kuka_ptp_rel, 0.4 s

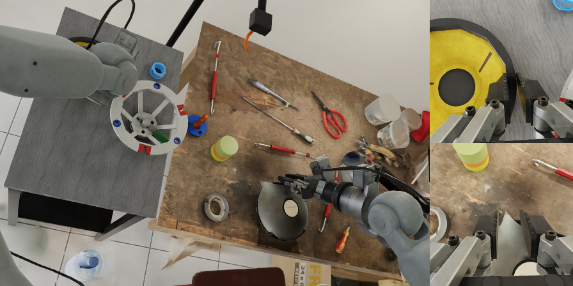R joints -47 -6 -3 118 82 -41 -6, 420 -318 142, 40 25 -88, 52 -86 0, 24. L joints -32 -53 95 -92 -126 18 -33, 595 143 46, 45 -12 -89, -26 -97 0, 10. Camera 82 235 926, 40 -37 -84, 11 -89 44

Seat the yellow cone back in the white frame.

R: GRIP(23.8)
L: PTP_REL {A1 -3.84, A2 1.63, A3 -1.08, A4 -2.54, A5 -2.28, A6 2.80, A7 -1.68}
L: GRIP(7.0)
